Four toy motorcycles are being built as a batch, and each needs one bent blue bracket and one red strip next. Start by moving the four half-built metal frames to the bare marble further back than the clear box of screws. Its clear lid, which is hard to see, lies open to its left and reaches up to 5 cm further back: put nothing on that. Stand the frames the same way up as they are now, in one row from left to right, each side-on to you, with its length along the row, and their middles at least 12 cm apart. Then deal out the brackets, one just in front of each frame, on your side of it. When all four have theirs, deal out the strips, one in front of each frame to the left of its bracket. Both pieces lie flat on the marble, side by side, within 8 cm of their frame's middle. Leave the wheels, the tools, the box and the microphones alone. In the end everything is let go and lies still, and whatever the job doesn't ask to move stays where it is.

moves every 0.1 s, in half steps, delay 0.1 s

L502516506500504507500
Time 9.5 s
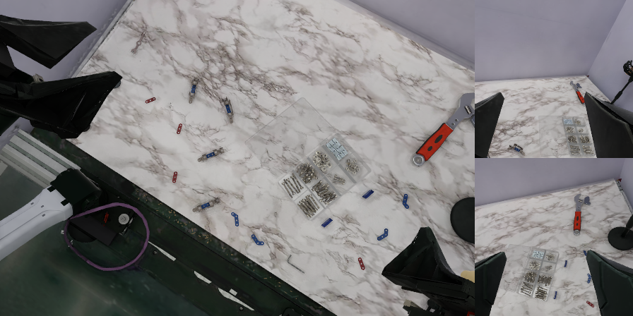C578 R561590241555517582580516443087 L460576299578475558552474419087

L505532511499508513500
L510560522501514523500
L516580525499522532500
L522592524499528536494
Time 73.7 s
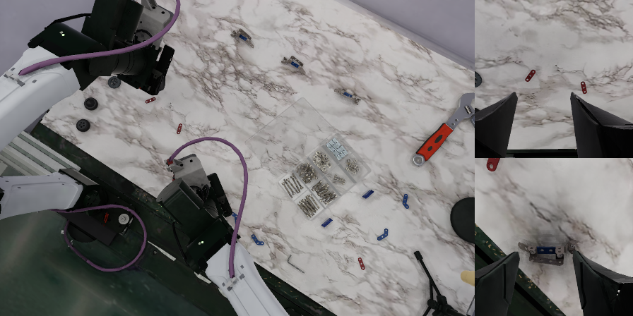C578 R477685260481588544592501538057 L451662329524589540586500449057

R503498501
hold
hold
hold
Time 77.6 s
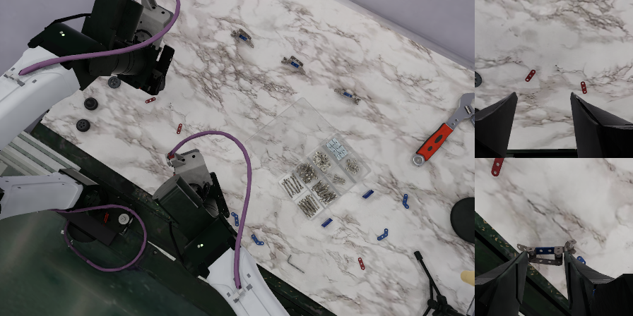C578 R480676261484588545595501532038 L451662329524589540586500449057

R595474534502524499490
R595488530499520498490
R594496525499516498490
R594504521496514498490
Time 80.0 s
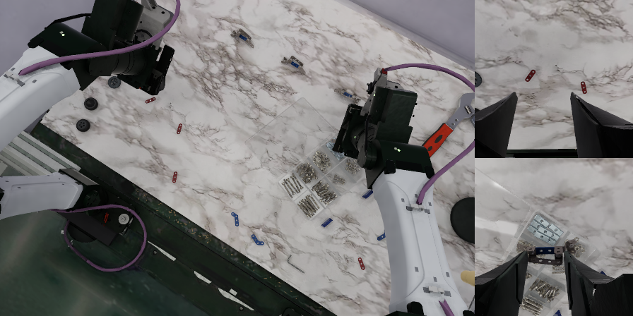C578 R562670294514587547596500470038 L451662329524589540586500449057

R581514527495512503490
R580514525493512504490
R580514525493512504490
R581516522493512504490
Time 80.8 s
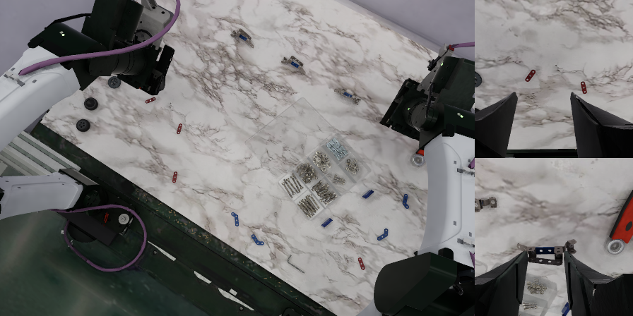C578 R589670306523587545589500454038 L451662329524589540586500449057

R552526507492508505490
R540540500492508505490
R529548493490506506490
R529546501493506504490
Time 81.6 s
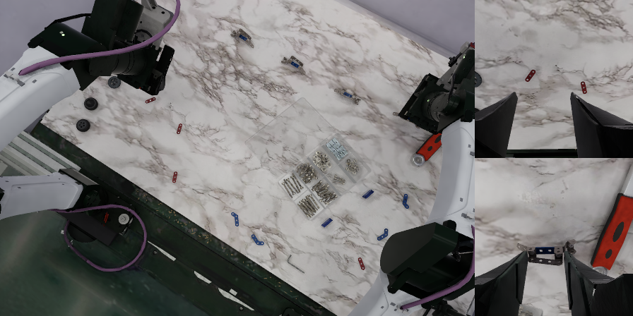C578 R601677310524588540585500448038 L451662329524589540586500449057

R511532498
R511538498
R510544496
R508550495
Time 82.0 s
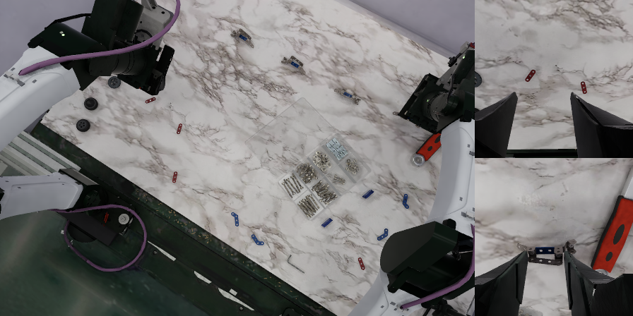C578 R602678310525588541585500448038 L451662329524589540586500449057

R508546495
R508540495
R507538493
R506536491495502503490
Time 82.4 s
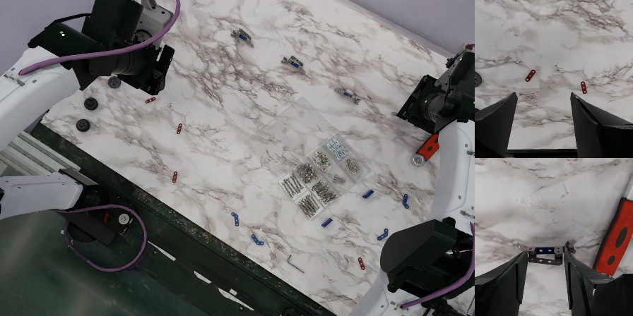C578 R602679311525588541585500448038 L451662329524589540586500449057

R506536491495502503490
R506534491
R506530491
R506520494
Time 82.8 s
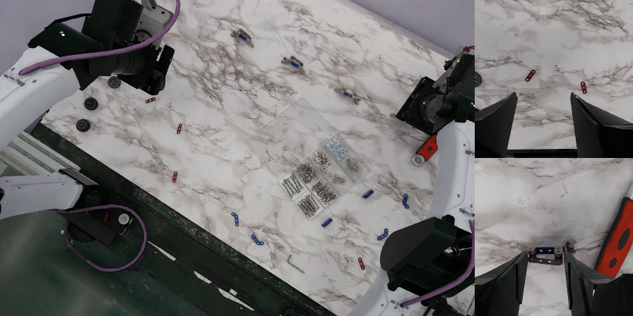C578 R602682310525588540585500448038 L451662329524589540586500449057

R503508498
hold
R498496504
R497496502
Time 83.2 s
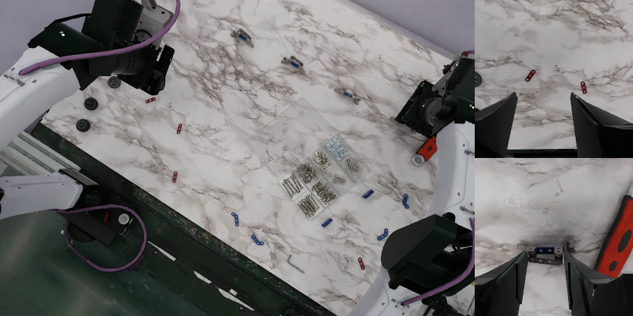C578 R603684309524589539585500447038 L451662329524589540586500449057

R497496502
R497496502
R497496502
R497496502
R498496501
R497496502
R498496501
R498496501501500502520
R498496501501500502520
R498496501501500502520
hold
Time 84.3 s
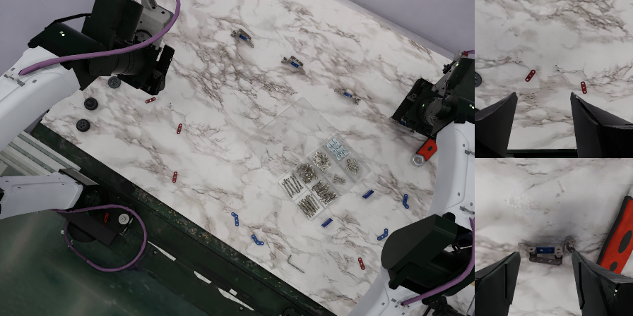C578 R603684309524589539585500447057 L451662329524589540586500449057

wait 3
R499480498 L507504486496496500500
R501464497 L517506470494494502500
R496440490500498500500 L528510447489488502500
R491422482502496499500 L535514428486484504500
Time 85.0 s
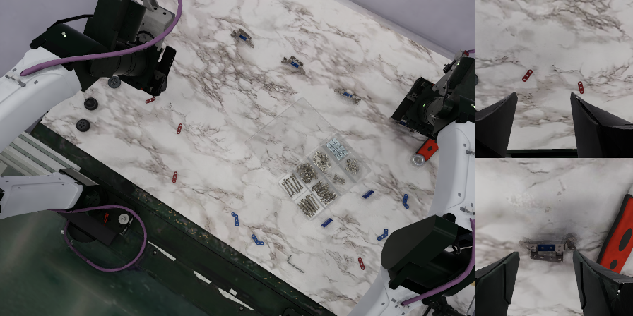C578 R603683309523589539585501447057 L453662328524589539586499449057

R481422460 L533516417484478505495
R474412445501494497500 L526518415485472507495
R469418429502494496500 L523516417485470507494
R467430426504492495500 L521514418487468509500
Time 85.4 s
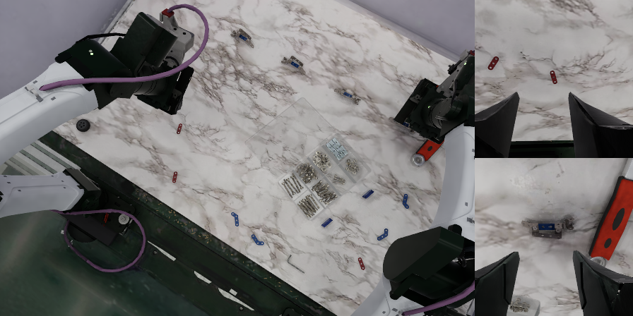C578 R600676304522590538585501448057 L461664316522591534588497452053

R466454424504492495500 L522512419487468509495
R469468429504490495500 L522514419487468509500
R472472435507490496500 L524516423485468510500
R472472435508490495500 L526516426485468510500
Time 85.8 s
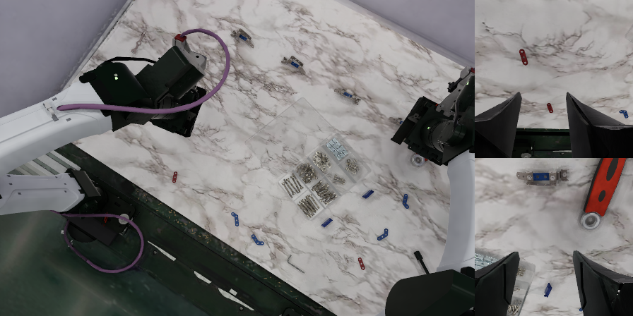C578 R593670291521591536586501449057 L468666303518594529591495459048

R472468435510492494500 L529512430488468510495
R474466433509492492500 L534506431488468508495
R475468435509492492500 L534504431490468506495
R474474433507492493500 L534504431491468508500
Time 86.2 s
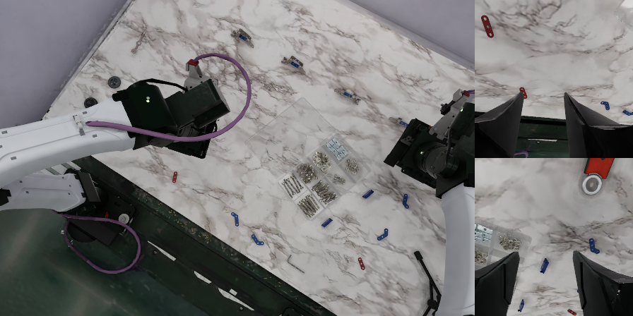C578 R587667279520591537587501451057 L474669290513597522595495468043

R472480430506492494500 L533506429489468509500
R473482427504492495500 L535506428489468509500
R471482426504492495500 L533506429489468509495
R471482426504492495500 L534506426488470508495
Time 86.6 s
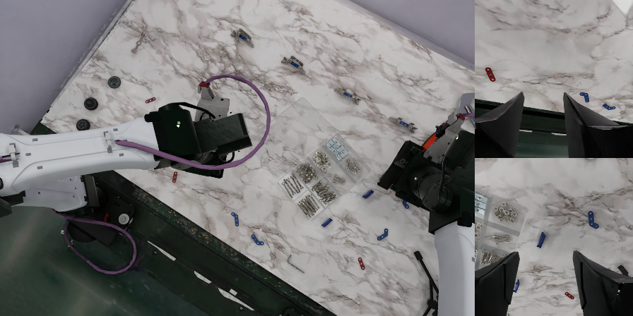C578 R581664267520590539588501452057 L482672277508598518598496480041

R474488433502492496500 L534506424487472509494
R478492443502492496500 L533508422485472507500
R487500461501492497500 L533510422487472509500
R493506474497494499500 L529512427487474509500
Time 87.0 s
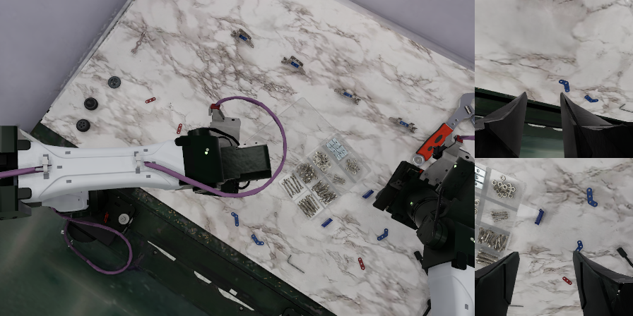C578 R578661259520589542589501454057 L489673267506599513599496488035

R498508485497494499500 L520508447491478508500
R499510487496496498500 L514512458491480508495
R499510487496496498500 L509514466491480508495
R500510486496496498500 L507516467491482508500
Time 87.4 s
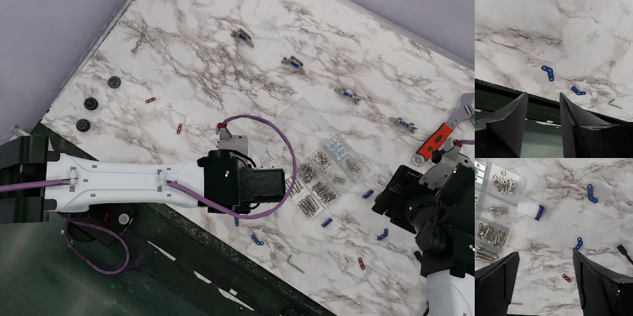C578 R577661258520588542589502454057 L494676258504600508600496496032

R500506488 L508516469491484508500
R501502494 L505510475494488506500
R502498499 L506508484495490503500
R502498499 L504510488495490503500
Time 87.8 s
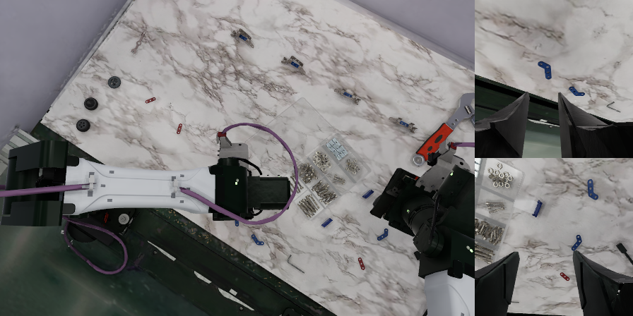C578 R577662257520589541590501456057 L494679254500600505600500502031

L504514491495490503500
L501518490494490506500
L497520492494490506500
L495518492496492505500
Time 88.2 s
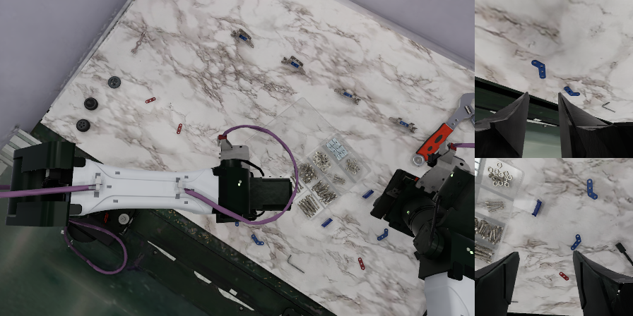C578 R577662257520589541590500456057 L496680253501600502600499505031

L492514495497494507500
L486512497498496508500
L485512498498496508500
L483510499500496507500
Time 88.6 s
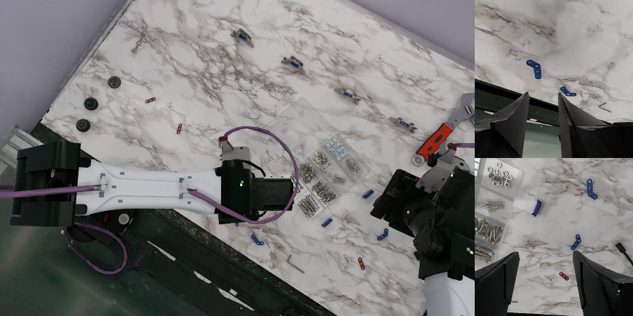C578 R577662257520589541590500456057 L497681253502600501600498507031

L483508499500498507500
L483508499500498507500
L488504500502498506500
L491504501
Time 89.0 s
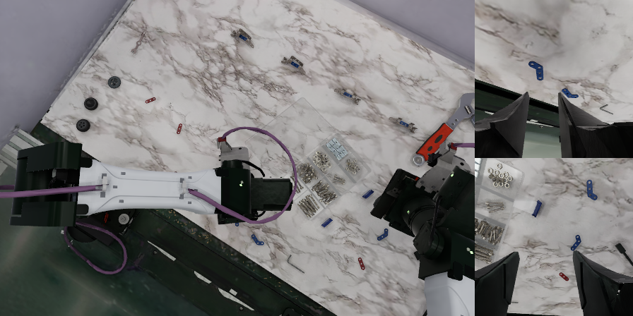C578 R577662257520589541590500456057 L497682252501600501600499508031

L493502500
L493502500
L493500500
L496500500
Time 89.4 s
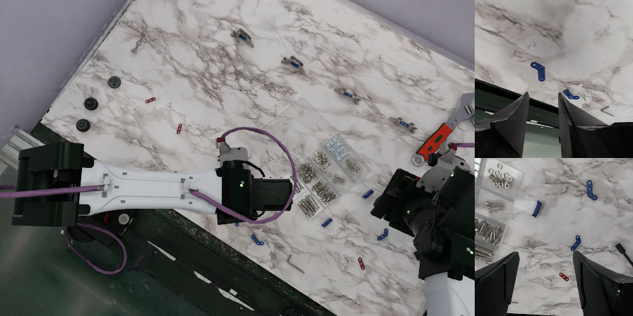C578 R577662257520589542590500456057 L496682252500600501600500509031

hold
hold
hold
hold
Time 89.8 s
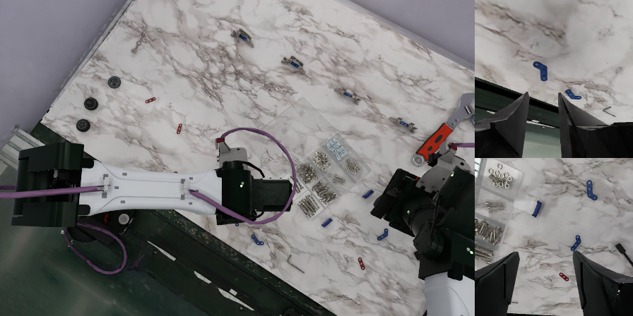C578 R577662257520589542590500456057 L496682252499600501600501508031

L502512499
L501526494
L502524496
L507528496
L516524499500500493500
L516524499500500493500
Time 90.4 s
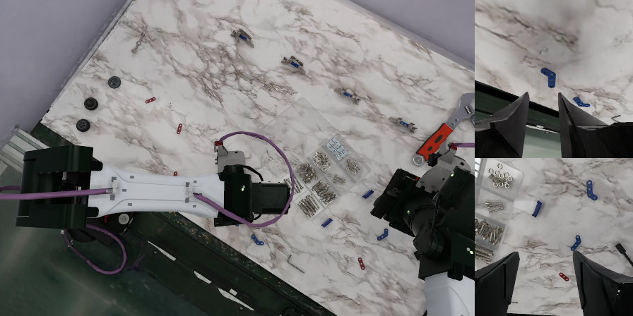C578 R577662257520589542590500456057 L494686251496600501600504508031

L516520499500500493500
L514516500500500493500
L514516500500500493500
L514514500
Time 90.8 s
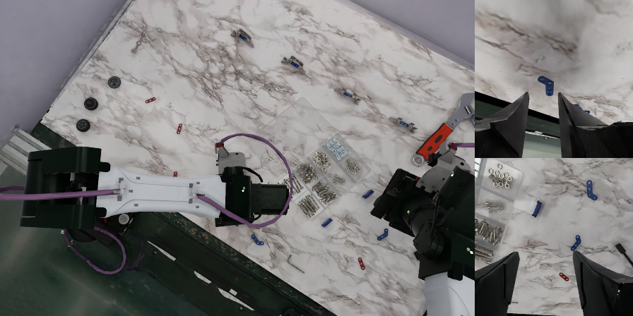C578 R577662257520589542590500456057 L494689251497600501600503508031

L514516500
L514518500
L513514501
L513512501
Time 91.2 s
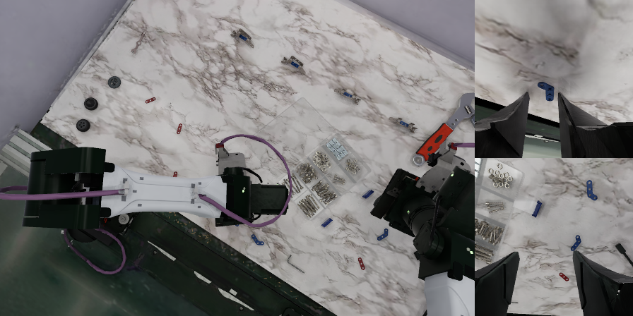C578 R577662257520589542590500456057 L494691251496600501600503508030

L512512500
L512512500
L512512500
L512512500
L512512500
L513512501
L513512501
L512512500
L512512500
L512512500
L512512500
L513512501500500496470
L513512501500500496470
L508512502501500497481
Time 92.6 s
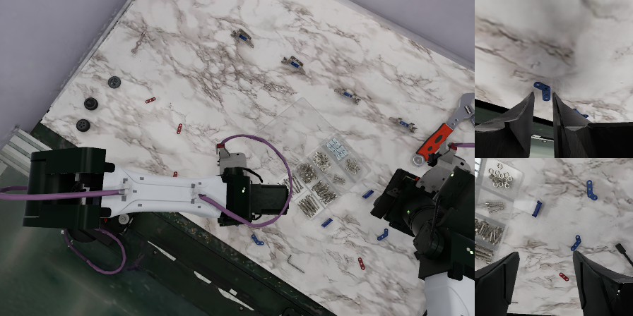C578 R577662257520589542590500456057 L495691251498600501600502508013

L501510502500502500493
L501510502500500500493
L501510502500500500493
L501496502
L500482500
L500468500
L503456501
L503456501
L507458500
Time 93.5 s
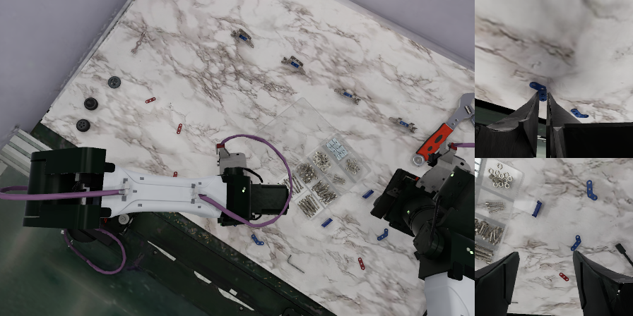C578 R577662257520589542590500456057 L494690251497600501600503508008

L510462501
L512464500500502493493
L514464500500502493493
L514464500500502493493
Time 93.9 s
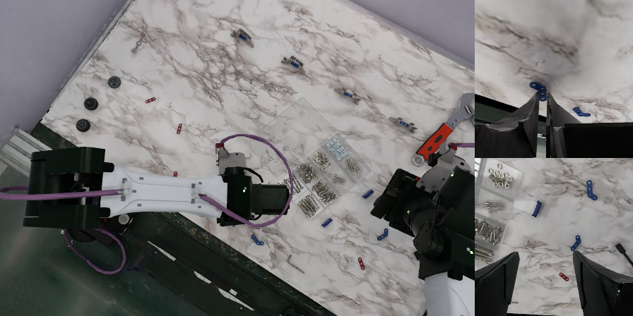C578 R577662257520589542590500456057 L494690251496600501600504508008

L514466500500500493493
L507474500500500493493
L501482502
L500492500
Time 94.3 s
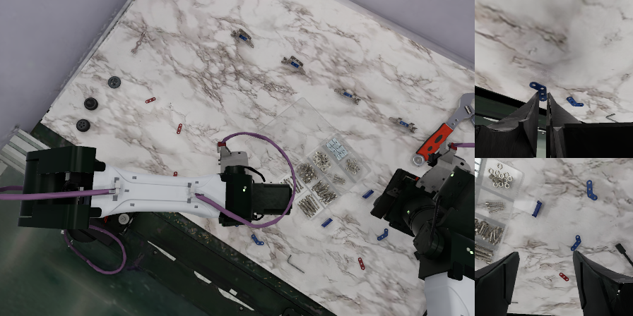C578 R577662257520589542590500456057 L496686251499600501600501508008

hold
L498506501
L498506501
L498506501
L498506501
L498506501
L500506500
L500506500
L500506500
L500490504503504501493
L498472508506508501493
L502456532512514500493
